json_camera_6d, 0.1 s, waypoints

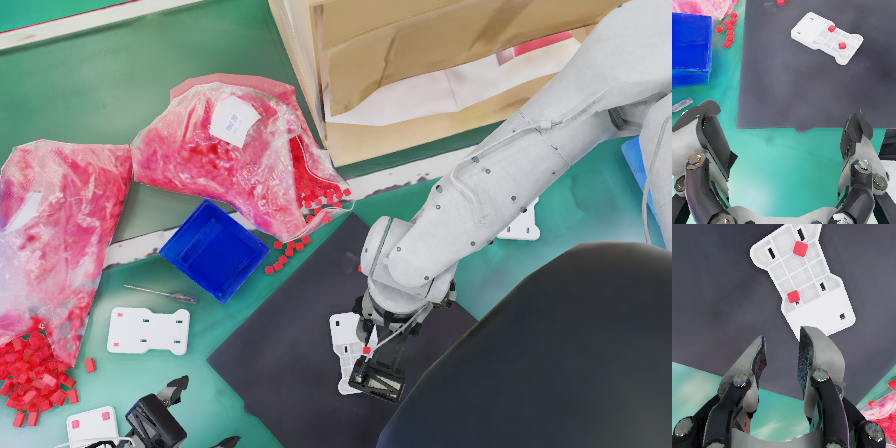R 67 161 936, -8 51 86, -94 -33 11, 26. L -172 254 862, 64 -48 60, 70 69 -20, 91. Camera 1024, 0 -28 -96
{"right": {"position": [0.067, 0.161, 0.936], "rotation": [-0.334, 0.796, -0.505, -0.939, -0.326, 0.108], "gripper": 0.026}, "left": {"position": [-0.172, 0.254, 0.862], "rotation": [0.315, -0.545, -0.777, 0.699, 0.687, -0.198], "gripper": 0.091}}

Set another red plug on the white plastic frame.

{"right": {"position": [0.077, 0.131, 0.914], "rotation": [-0.357, 0.788, -0.502, -0.929, -0.355, 0.102], "gripper": 0.027}, "left": {"position": [-0.172, 0.254, 0.862], "rotation": [0.315, -0.546, -0.776, 0.700, 0.686, -0.199], "gripper": 0.092}}
